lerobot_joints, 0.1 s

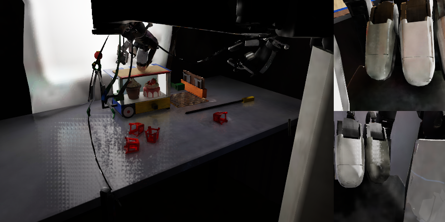R joints -41 -15 31 11 -19 96, 369 -223 212, 97 26 -1, 1 -1 100, 26, tips 41 96 68, 43 43 73, 27 74 5, 41 73 -7, 56 69 -19. L joints 6 -79 87 140 -23 -54, 549 47 163, -28 -23 -93, 58 -81 3, 0, tips 35 -86 69, 35 -59 71, 19 -74 13, 33 -75 -3, 47 -74 -14. Camera -288 583 412, 73 -56 -38, -61 -79 0
{"right_j1.pos": -41.0, "right_j2.pos": -14.9, "right_j3.pos": 30.8, "right_j4.pos": 10.6, "right_j5.pos": -18.9, "right_j6.pos": 95.8, "right_grip.pos": 27, "right_thumb_x.pos": 41.1, "right_thumb_y.pos": 95.9, "right_thumb_z.pos": 67.5, "right_index_x.pos": 42.6, "right_index_y.pos": 43.0, "right_index_z.pos": 73.2, "right_middle_x.pos": 27.0, "right_middle_y.pos": 73.9, "right_middle_z.pos": 4.6, "right_ring_x.pos": 41.3, "right_ring_y.pos": 72.6, "right_ring_z.pos": -7.1, "right_little_x.pos": 56.3, "right_little_y.pos": 69.0, "right_little_z.pos": -18.9, "left_j1.pos": 6.0, "left_j2.pos": -78.7, "left_j3.pos": 87.3, "left_j4.pos": 139.6, "left_j5.pos": -23.1, "left_j6.pos": -54.2, "left_grip.pos": 0, "left_thumb_x.pos": 35.4, "left_thumb_y.pos": -85.6, "left_thumb_z.pos": 68.7, "left_index_x.pos": 35.3, "left_index_y.pos": -59.5, "left_index_z.pos": 70.9, "left_middle_x.pos": 19.2, "left_middle_y.pos": -73.9, "left_middle_z.pos": 13.0, "left_ring_x.pos": 32.6, "left_ring_y.pos": -75.1, "left_ring_z.pos": -2.5, "left_little_x.pos": 46.8, "left_little_y.pos": -74.4, "left_little_z.pos": -14.4}

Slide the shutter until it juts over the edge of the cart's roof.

{"right_j1.pos": -41.0, "right_j2.pos": -14.9, "right_j3.pos": 30.8, "right_j4.pos": 10.6, "right_j5.pos": -18.9, "right_j6.pos": 95.8, "right_grip.pos": 24, "right_thumb_x.pos": 41.1, "right_thumb_y.pos": 96.0, "right_thumb_z.pos": 67.6, "right_index_x.pos": 42.6, "right_index_y.pos": 42.7, "right_index_z.pos": 73.3, "right_middle_x.pos": 27.0, "right_middle_y.pos": 73.9, "right_middle_z.pos": 4.7, "right_ring_x.pos": 41.3, "right_ring_y.pos": 72.6, "right_ring_z.pos": -7.2, "right_little_x.pos": 56.3, "right_little_y.pos": 69.0, "right_little_z.pos": -18.9, "left_j1.pos": 6.3, "left_j2.pos": -77.7, "left_j3.pos": 85.7, "left_j4.pos": 141.0, "left_j5.pos": -24.2, "left_j6.pos": -55.9, "left_grip.pos": 0, "left_thumb_x.pos": 35.4, "left_thumb_y.pos": -85.6, "left_thumb_z.pos": 68.7, "left_index_x.pos": 35.3, "left_index_y.pos": -59.5, "left_index_z.pos": 70.8, "left_middle_x.pos": 19.2, "left_middle_y.pos": -73.9, "left_middle_z.pos": 13.0, "left_ring_x.pos": 32.6, "left_ring_y.pos": -75.1, "left_ring_z.pos": -2.5, "left_little_x.pos": 46.8, "left_little_y.pos": -74.4, "left_little_z.pos": -14.4}
